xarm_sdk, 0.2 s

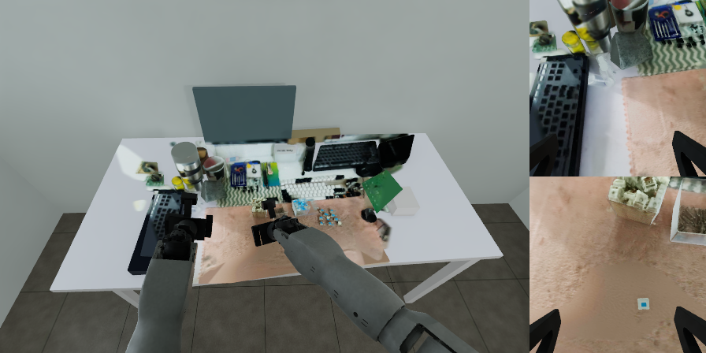R 610 54 101, 45 28 -85, 35 -93 -13, 89. L 593 294 218, 77 10 -63, 0 -99 -15, 89. Base. Camera 158 61 943, 64 0 -77, 0 -100 0
right.set_servo_cartesian([609.7, 54.1, 100.9, -171.5, -31.1, 16.2])
right.set_gripper_position(843)
left.set_servo_cartesian([592.6, 293.7, 217.9, -166.7, -49.9, -10.1])
left.set_gripper_position(844)
base.move(0.0, 0.0, 0.0)

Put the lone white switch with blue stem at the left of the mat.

right.set_servo_cartesian([605.3, 55.7, 82.4, -173.5, -27.7, 18.4])
left.set_servo_cartesian([592.6, 293.7, 217.7, -166.7, -49.9, -10.1])
base.move(-0.2, -0.1, 0.0)
